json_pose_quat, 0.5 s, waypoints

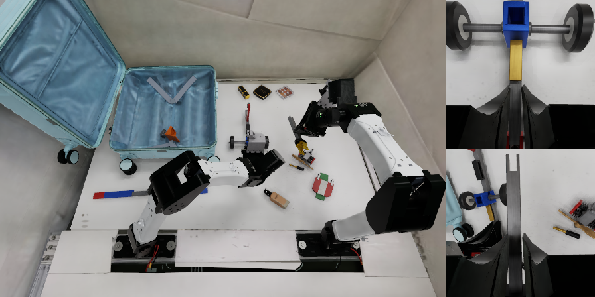R 357 -225 173, 53 30 -80, -19 -87 -46, 16. L 320 -64 28, 84 0 -54, -1 -100 -1, 14. Camera -115 39 850, 51 0 -86, -1 -100 -1
{"right": {"position": [0.357, -0.225, 0.173], "rotation": [0.204, -0.934, 0.158, -0.247], "gripper": 0.016}, "left": {"position": [0.320, -0.064, 0.028], "rotation": [0.002, -0.879, 0.008, -0.477], "gripper": 0.014}}

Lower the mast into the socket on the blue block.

{"right": {"position": [0.352, -0.197, 0.205], "rotation": [0.288, -0.897, 0.325, -0.083], "gripper": 0.000}, "left": {"gripper": 0.000}}
